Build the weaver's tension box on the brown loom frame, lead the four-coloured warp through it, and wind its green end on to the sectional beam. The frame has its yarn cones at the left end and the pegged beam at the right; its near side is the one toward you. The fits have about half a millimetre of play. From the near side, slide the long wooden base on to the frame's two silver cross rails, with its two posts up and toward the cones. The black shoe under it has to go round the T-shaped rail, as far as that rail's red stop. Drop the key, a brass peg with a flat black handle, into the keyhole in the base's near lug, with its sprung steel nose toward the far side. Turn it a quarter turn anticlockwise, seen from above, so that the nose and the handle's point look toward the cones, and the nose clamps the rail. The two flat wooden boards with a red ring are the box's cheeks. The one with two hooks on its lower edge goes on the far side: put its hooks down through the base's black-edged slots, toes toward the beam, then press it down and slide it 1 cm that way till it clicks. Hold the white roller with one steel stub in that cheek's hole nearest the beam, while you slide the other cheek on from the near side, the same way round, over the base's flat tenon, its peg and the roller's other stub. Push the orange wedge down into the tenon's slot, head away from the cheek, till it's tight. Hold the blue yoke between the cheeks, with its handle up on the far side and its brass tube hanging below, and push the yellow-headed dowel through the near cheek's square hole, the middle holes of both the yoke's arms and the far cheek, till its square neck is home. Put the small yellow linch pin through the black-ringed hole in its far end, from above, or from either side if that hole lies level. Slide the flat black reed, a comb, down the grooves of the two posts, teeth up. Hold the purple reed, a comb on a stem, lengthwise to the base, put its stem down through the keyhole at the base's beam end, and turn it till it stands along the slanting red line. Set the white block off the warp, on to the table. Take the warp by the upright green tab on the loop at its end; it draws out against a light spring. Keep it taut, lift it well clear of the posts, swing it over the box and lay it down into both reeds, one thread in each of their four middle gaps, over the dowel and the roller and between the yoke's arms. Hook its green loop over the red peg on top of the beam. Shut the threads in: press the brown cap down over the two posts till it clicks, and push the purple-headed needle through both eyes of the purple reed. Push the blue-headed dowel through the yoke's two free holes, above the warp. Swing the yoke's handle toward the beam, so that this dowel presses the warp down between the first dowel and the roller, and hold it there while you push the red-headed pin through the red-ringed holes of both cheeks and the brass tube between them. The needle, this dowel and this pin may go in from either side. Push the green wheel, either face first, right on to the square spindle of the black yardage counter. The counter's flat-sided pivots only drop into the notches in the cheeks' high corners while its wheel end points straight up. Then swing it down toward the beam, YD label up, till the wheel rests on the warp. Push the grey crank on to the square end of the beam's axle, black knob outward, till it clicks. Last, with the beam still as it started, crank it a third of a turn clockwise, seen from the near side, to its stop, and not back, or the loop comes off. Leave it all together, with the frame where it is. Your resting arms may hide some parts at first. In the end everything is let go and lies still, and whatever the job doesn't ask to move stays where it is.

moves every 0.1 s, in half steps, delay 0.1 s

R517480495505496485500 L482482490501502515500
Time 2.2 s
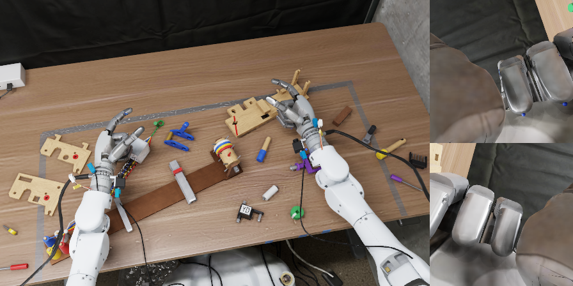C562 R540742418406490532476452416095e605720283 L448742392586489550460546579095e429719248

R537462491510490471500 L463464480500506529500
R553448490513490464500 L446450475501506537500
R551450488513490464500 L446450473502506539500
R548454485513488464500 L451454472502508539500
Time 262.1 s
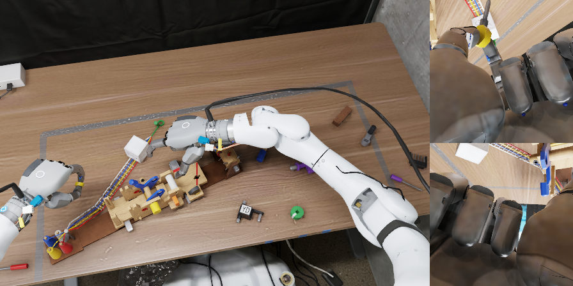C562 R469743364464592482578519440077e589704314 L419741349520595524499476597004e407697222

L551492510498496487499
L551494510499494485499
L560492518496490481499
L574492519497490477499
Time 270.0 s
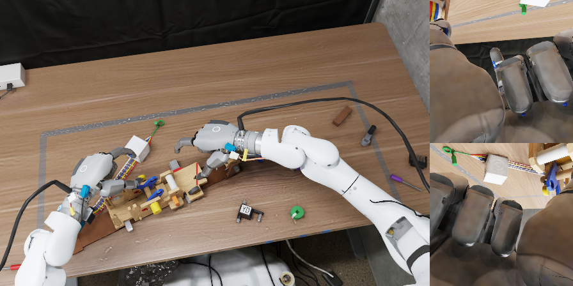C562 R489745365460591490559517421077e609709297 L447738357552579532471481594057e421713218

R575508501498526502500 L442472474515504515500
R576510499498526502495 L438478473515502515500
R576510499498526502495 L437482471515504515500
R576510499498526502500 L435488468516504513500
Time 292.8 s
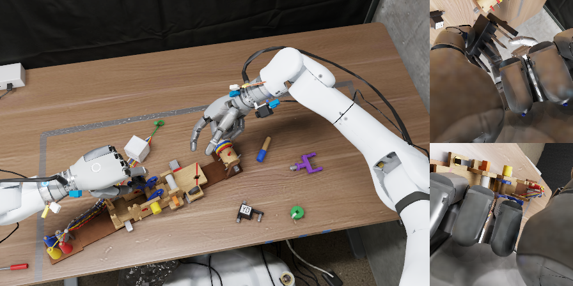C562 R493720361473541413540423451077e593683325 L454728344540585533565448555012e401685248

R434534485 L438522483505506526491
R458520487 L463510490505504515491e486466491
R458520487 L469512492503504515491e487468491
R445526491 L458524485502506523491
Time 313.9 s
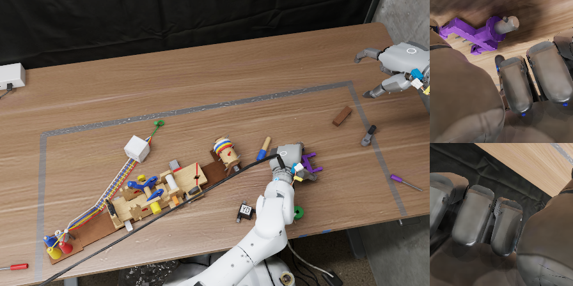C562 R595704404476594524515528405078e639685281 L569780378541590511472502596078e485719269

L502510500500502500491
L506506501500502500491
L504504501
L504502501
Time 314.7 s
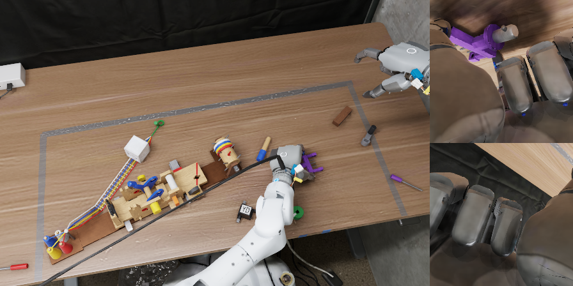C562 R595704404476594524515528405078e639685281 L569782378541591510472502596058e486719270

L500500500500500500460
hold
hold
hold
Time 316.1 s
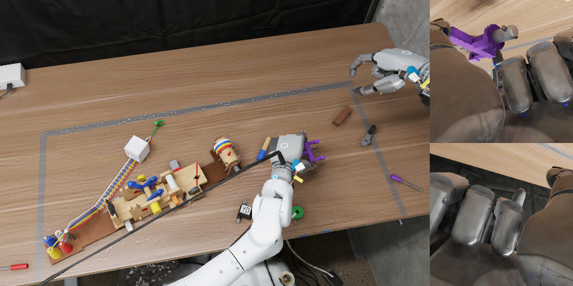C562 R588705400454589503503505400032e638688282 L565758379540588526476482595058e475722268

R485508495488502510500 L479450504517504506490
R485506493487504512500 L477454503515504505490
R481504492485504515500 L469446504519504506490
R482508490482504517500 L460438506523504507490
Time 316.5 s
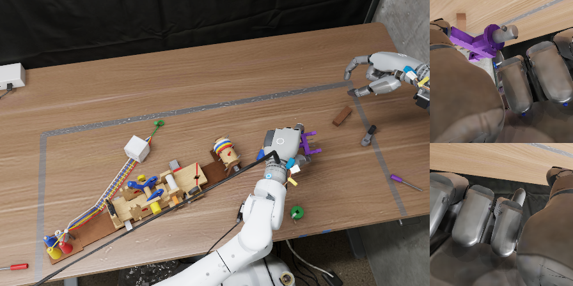C562 R584706399445584496501496400032e637689282 L559747380537585537479469593058e467723268

R487508495487504512500 L473454505515504505490
R485506495487504512500 L473456505515504505490
R481506492485504515500 L466446505519504508490
R480508490483504515500 L458438508521504508490
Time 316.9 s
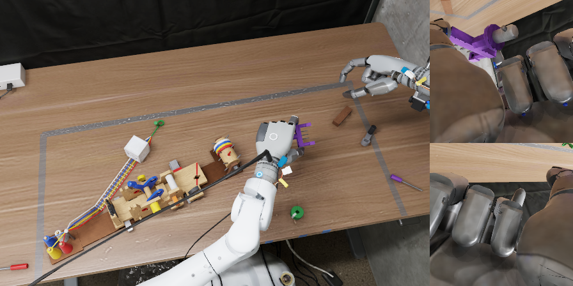C562 R581707398437577490499486401032e636691283 L553737381535581546483457589058e459723268

R485508493488502510500 L471454504515502505490
R483506494487504512500 L470454506515502505490
R481506492482504517500 L466444507519504508490
R478508489480504518500 L457434510523504509490
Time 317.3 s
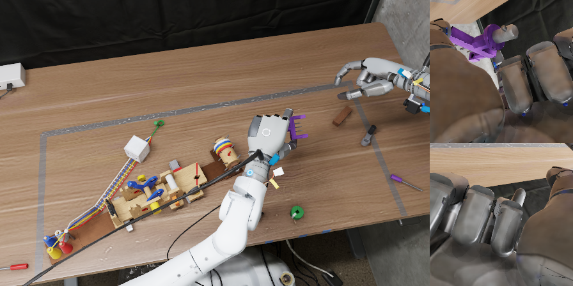C562 R578707396430569484498475403032e635692283 L547727382533577555488446583058e451721268

R487506495488504510500 L470454508517502508490
R481506492485504513500 L472456507515502507490
R472506488477506522500 L468444506519502508490
R481510492482504517500 L474454507515500507490
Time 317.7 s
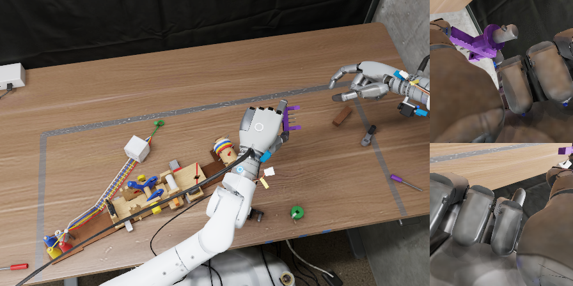C562 R574708395421558479498463407032e634694283 L541717383530571563492436576058e445719269

R479510492482504517500 L487480503507500504490
R472508488475508523500
R466510487470508527500
R466510487472508527500
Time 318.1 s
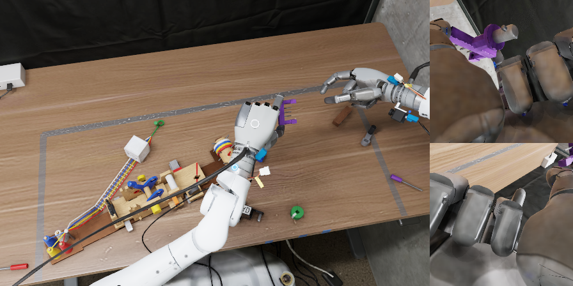C562 R569709392413541474501448414032e632698283 L540714383529569566493433574058e443718269

R467508489472508527500
R466508489472508527500
R467508491472508527500
R466508489472508527500
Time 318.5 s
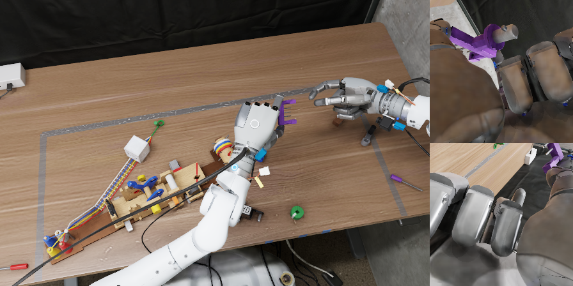C562 R562710390405517473509434426032e628703282 L539714383529570566493433574058e443718269

R469508492483506515500
R473506492495502503500e482520496
R477502493e486516497
R479500494
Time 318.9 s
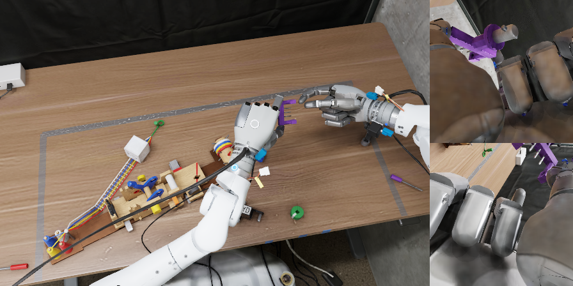C562 R556711389404510474512429431032e625707281 L539714383529570566493433574058e443718269

R485502495
R487504495
R485506495
R485506495
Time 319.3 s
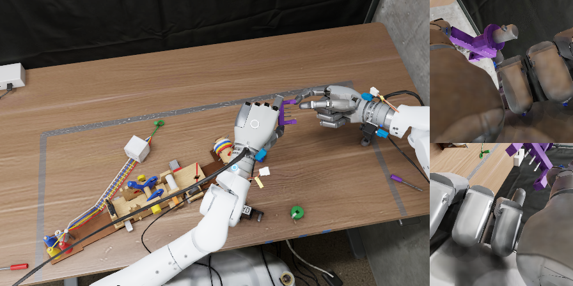C562 R553711388404510475511430430032e624708281 L539714383529570566493433574058e443718269

R489508496
R495506497
R496506497
R498506498
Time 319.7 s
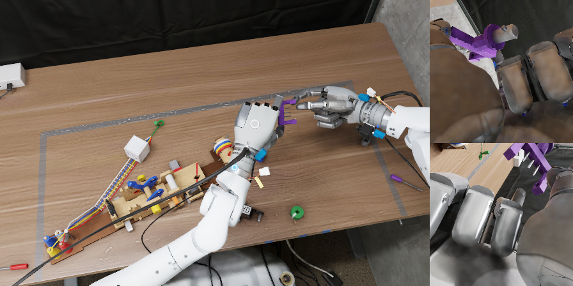C562 R552711388404510474512430430032e624708281 L539714383529570566493433574058e443718269

R498506498
R498506500
R498504500
hold
hold
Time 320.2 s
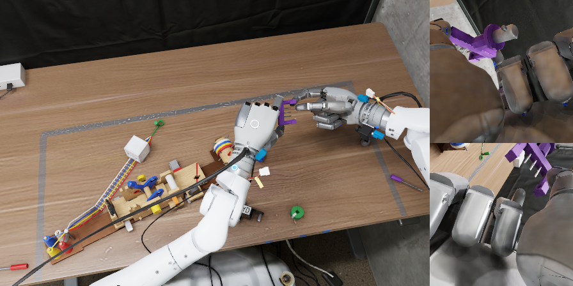C562 R552711388404510474511429430032e624709281 L539714383529570566493433574058e443718269

hold
R487502495498500500494
R473502491498500500494
R466502487
R470502488498500500500
R478502489
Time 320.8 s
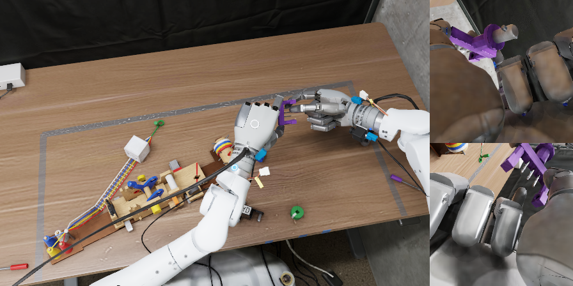C562 R547712386404509475511428431026e623710280 L539714383529570566493433574058e443718269

R481500492
R483502494
R485502495
R487502495
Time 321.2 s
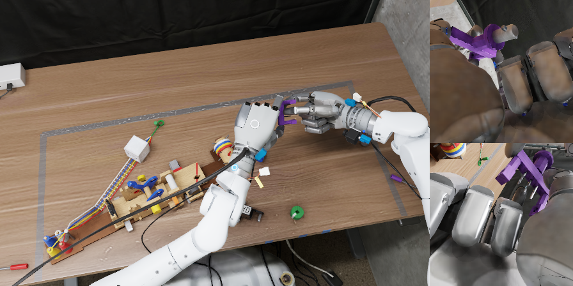C562 R543712385404509475511428432026e622711280 L539714383529570566493433574058e443718269

R485500495
R485502495
R491500496
R496500499500500500474
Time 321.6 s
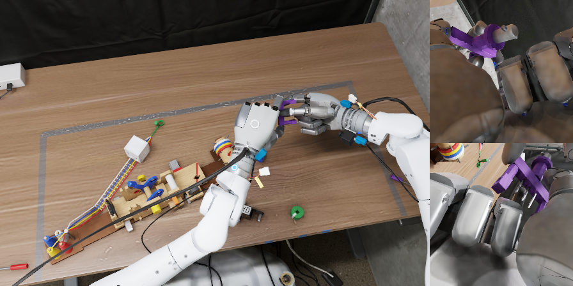C562 R541713384404509475511428432026e621712280 L539714383529570566493433574058e443718269

R498500500500500500474
R500500500500500498493
R500500500500500498493
R500500500500500500493
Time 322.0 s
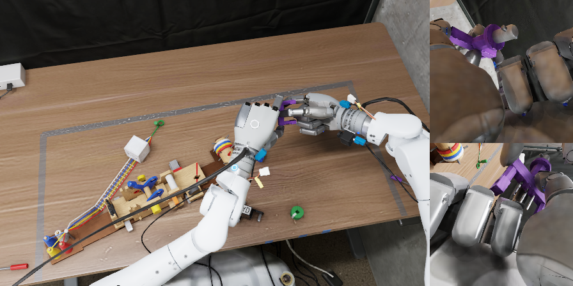C562 R541712384404510475511428432010e621712280 L539715383529570566493433574058e443718269

hold
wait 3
L500500500500500500514
L500500500500500500512
L500498500500500500521
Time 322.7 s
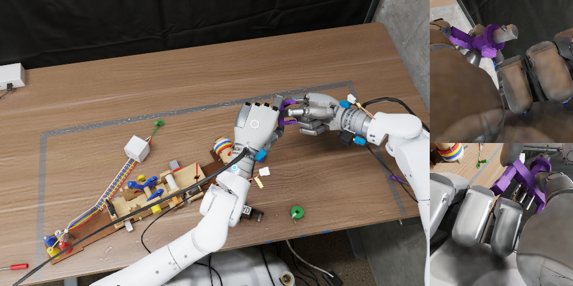C562 R541713384404510475511428432010e621712280 L539714383529569566493433574062e443718269

L498498498500500500514
L498498498500500500506
L496498497
L495502497
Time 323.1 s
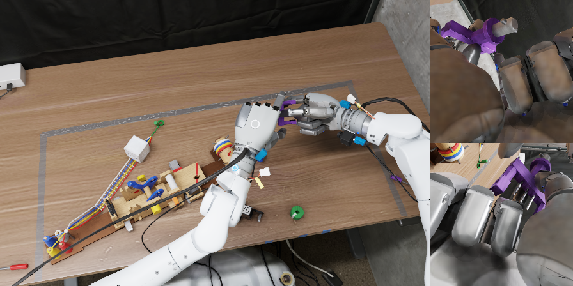C562 R541713384404509475511428432010e621712280 L540713382530569566493433574074e442718269

L496502499
L496504501
L496504501
L498504502
L498504502
L498504502
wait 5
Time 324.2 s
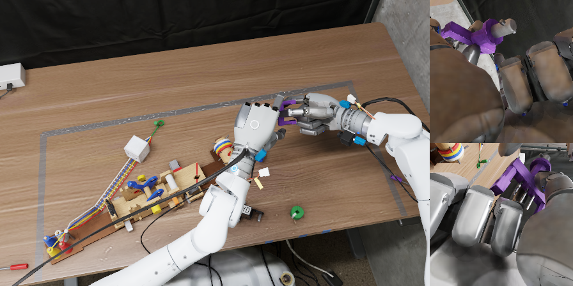C562 R541713384404509475511428432010e621712280 L539714382529569566493433574074e441718268

L493484484
L486468471
R495502493511494488493 L485456462
R491506484521486478493 L485456462
R486506479526482473493 L466478469498500498500
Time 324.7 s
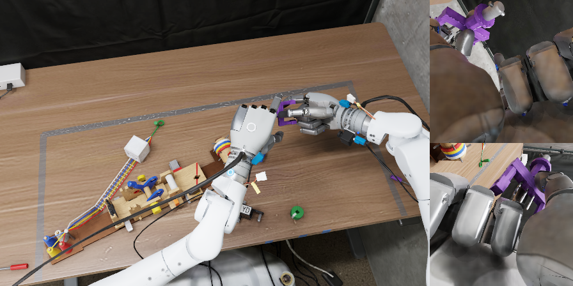C562 R540713383406518472509432427010e622710280 L536707376529570566493433574074e437717265

R482510478524482472493 L444498476
R480508480521484476493 L429512479498500500500
R479506483518486479493 L429510479498500500500
R482506486516488481493 L434508483
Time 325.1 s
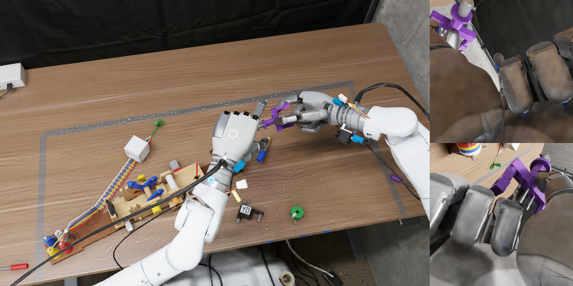C562 R537714380414539467506443418010e626705282 L524708372530571564492435575074e427714259

R482508486516488481493 L435508481498500500483
R480508486518488481493 L433510480496500499483
R478508485518486483493 L428510481498500500495
R476508487518488483493 L429508479498500500500
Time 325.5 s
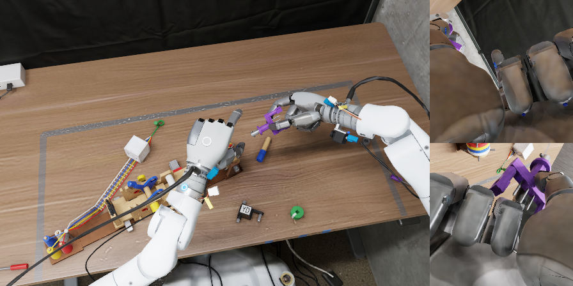C562 R534716377423553466507453412010e628702284 L510711368531572563492437577060e416708250

R476510489516488481493 L427510479
R474510487516488481493 L429510479498500500500
R474510489518488481493 L429512479
R472512488518488481493 L429510479498500500500
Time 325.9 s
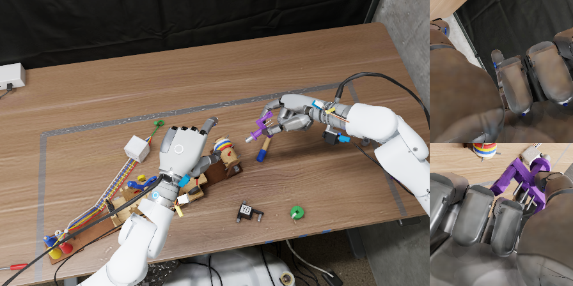C562 R529718375434567467508462408010e629699286 L496713364531573561491438578060e407698241

R472512488518488483493 L429512479
R470512488518486483493 L428512481498500502500
R469516490516486481493 L428514481
R467516489516488481493 L426512481498500502500e479438463
